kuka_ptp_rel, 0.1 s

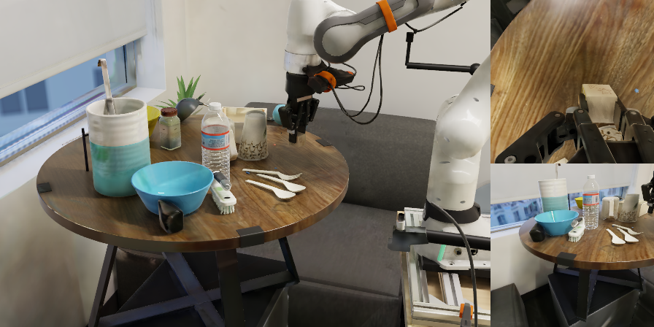R joints -7 -32 5 -150 2 121 27, 381 -15 69, 2 0 -100, 50 86 1, 31. Camera 230 1366 590, 18 -90 -39, -98 -20 0

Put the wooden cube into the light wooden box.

PTP_REL {A1 -0.65, A2 1.07, A3 -0.87, A4 1.51, A5 -0.32, A6 -0.50, A7 -0.88}
GRIP(0.2)
